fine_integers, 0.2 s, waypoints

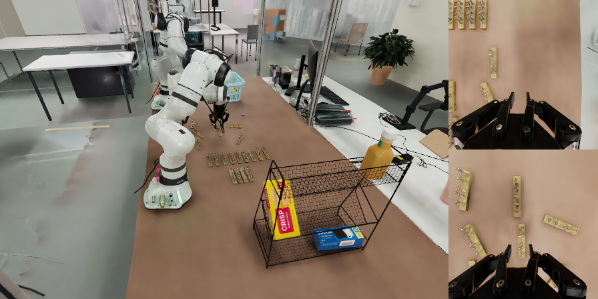R 311 34 55, -1 1 -100, 100 4 -1, 46. L 50 12 83, 0 -17 -99, -100 0 0, 34. Camera 41 -1402 865, 17 81 -57, 98 -21 0
31149,3390,5509,-21692,-22533,24,4596,4966,1217,8294,21335,-21358,1833,3432

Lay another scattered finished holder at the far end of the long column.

31430,3934,4885,-21934,-22535,168,4605,4960,1245,8338,21234,-21445,1822,3355
